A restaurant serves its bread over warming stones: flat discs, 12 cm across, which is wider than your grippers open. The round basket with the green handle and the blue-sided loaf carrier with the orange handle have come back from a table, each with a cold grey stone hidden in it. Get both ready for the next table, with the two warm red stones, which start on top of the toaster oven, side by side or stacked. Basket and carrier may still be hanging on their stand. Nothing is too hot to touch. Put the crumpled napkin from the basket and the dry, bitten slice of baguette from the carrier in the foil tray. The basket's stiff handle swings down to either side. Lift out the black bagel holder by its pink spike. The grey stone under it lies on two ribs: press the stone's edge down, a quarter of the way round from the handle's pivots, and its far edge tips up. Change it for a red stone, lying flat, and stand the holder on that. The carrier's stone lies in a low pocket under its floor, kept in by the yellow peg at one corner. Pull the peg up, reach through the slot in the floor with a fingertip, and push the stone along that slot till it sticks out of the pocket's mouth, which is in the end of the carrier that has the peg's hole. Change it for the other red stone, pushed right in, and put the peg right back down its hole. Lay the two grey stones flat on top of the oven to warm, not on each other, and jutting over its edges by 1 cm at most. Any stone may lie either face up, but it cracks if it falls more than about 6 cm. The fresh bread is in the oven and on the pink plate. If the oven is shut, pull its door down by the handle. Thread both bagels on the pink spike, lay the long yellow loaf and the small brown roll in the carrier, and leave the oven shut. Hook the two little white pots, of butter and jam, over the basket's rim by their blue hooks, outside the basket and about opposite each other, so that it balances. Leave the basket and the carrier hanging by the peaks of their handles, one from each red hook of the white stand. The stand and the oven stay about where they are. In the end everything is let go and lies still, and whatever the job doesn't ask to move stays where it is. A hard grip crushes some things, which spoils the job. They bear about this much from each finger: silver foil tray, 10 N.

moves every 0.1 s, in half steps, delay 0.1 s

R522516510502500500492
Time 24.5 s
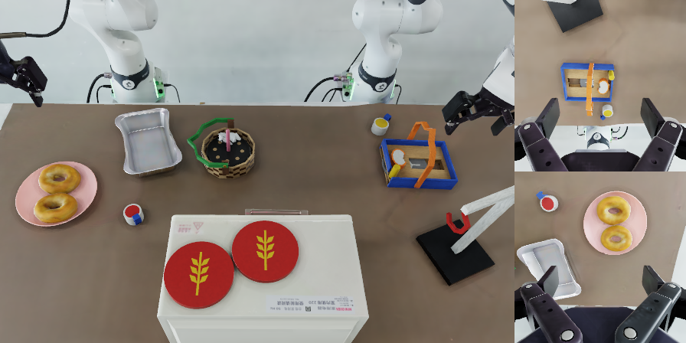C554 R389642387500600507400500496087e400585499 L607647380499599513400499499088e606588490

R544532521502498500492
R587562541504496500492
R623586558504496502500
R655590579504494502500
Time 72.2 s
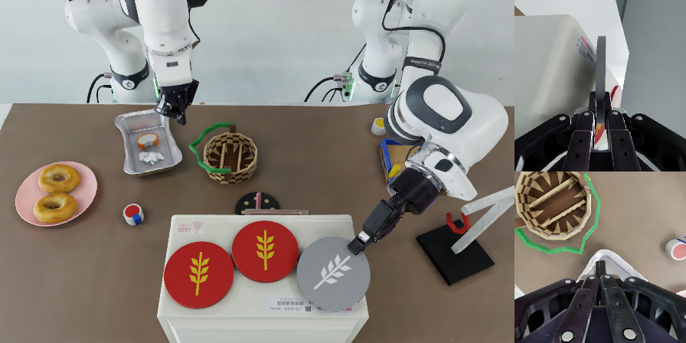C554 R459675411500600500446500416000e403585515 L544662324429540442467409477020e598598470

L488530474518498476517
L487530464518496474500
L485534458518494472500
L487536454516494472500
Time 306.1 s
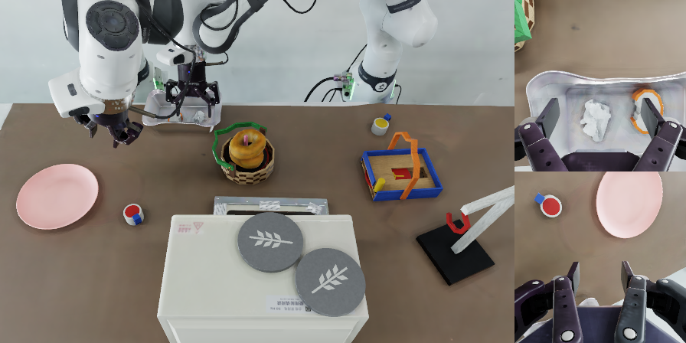C554 R423665388468593521410464523047e409589486 L459717452499594465400501505088e564600493

L482520498
L482514496
L482514488
L482514480
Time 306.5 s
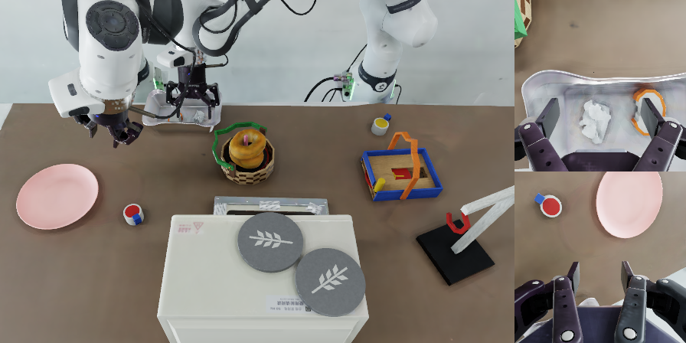C554 R423665388468593521410464523047e409589486 L459718452499594466400501505088e563600493

L480514472502506500500
L477512468502512500500
L471510463502520500500
L469510459502524500500
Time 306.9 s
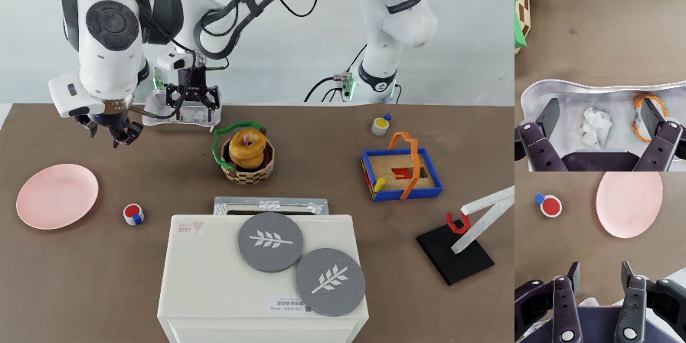C554 R423665388468593521410464523047e409589486 L458718449498594465400500508088e563601492

L467510455502528500500
L465512453502530500500
L459512449502536500500
L455512445502540500500
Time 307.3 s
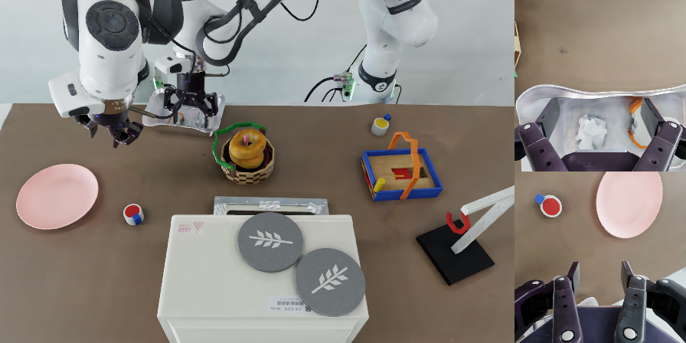C554 R423665388468593521410464523047e409589486 L457718445493594466402500520088e563601490

L449512443502544500500
L445510445502544500500
L441510447502544500500
L437510451502544500500
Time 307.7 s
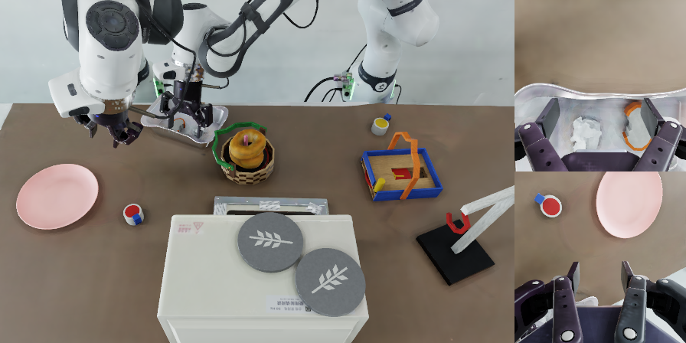C554 R423665388468593521410464523047e409589486 L452718436486594468409501542088e562604485

L435512453504544500500
L433512455504544500500
L429512457504544502500
L427512459506544502500
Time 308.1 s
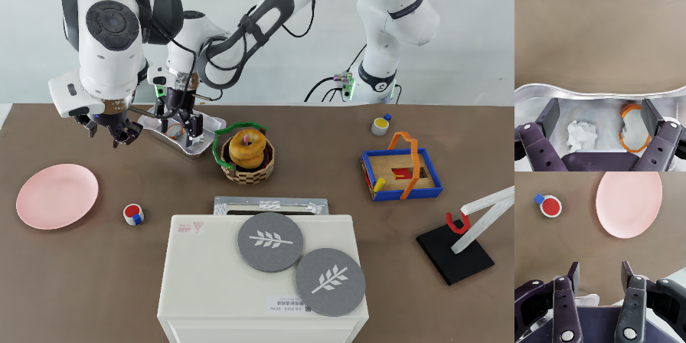C554 R423665388468592520410464523047e409589486 L447718431481594470419503559088e561607480

L425512463506544502500
L425510465508544502500
L423510469508544502500
L422510471510542502500
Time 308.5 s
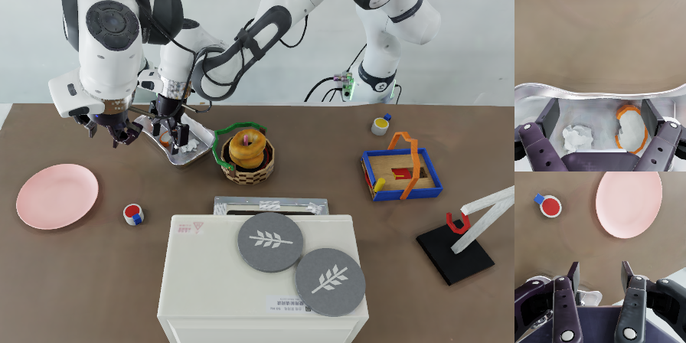C554 R423665388468592520410464523047e409589486 L439718426475593474435504576088e559613475

L422510473510542502500
L422510475510542500500
L428510479510538500500
L434510483510534500500
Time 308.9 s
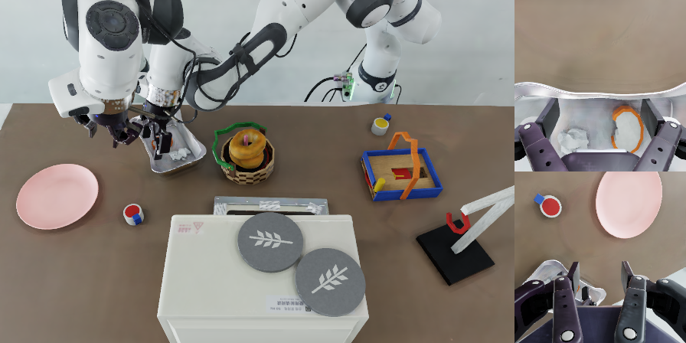C554 R423665388468592520410464523047e409589486 L430718423471594480453504588088e556620469

L440510485510530502500
L446508487510526502500
L452506487510524502500
L456506487510522502500
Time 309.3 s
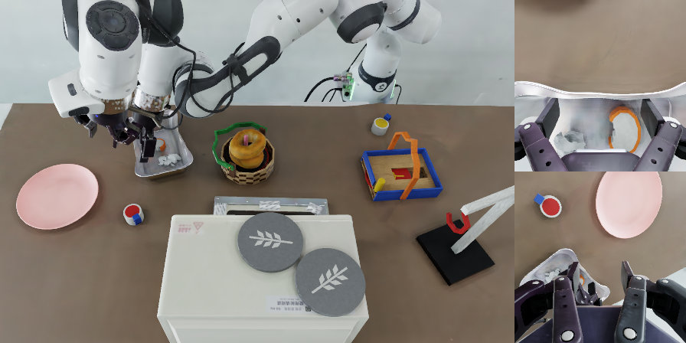C554 R423665388468592520410464523047e409589486 L423719422469594485467504594088e553627466

L466506489510516502500
L474506492510508502500
L482508494510504500500
L486506496510502500500
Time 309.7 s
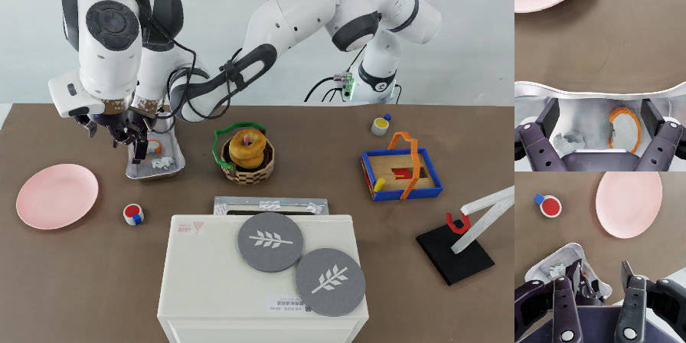C554 R423665388468592520410464523047e409589486 L420719421467594488474504597088e551631465

L488504496508502500500
L488504498508502500500
L490504496508502502500
L490502494
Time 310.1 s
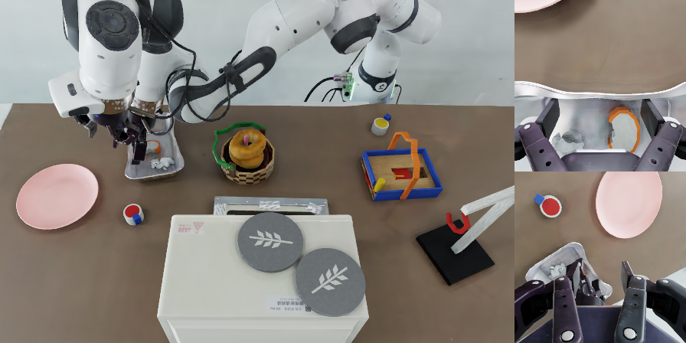C554 R423665388468592520410464523047e409589486 L419720422468594490475502597088e551633465

L494500494
L498498496
L500496498
L504496500
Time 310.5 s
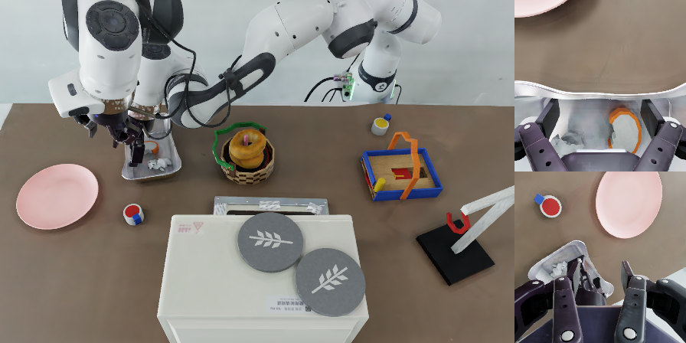C554 R423665388468592520410464523047e409589486 L418720421467594492475499597088e550635464

L504496502
L504498502
L506498500
L506498500
L506498500
L506498500
L506498502
L504498502
L504498502
L510498514498496498500
L518498526498490498500
L523498536498486498500
L529496541498484500500
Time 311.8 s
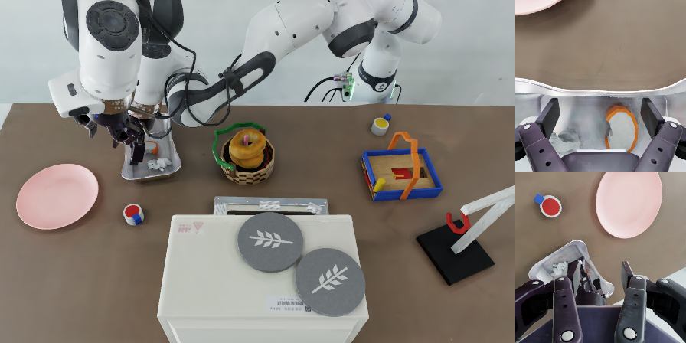C554 R423665388468592520410464523047e409589486 L418720424467594493474498597088e551633465

L535494539496486500500
L543496535496488500500
L547496531494490500500
L550496529494492502500
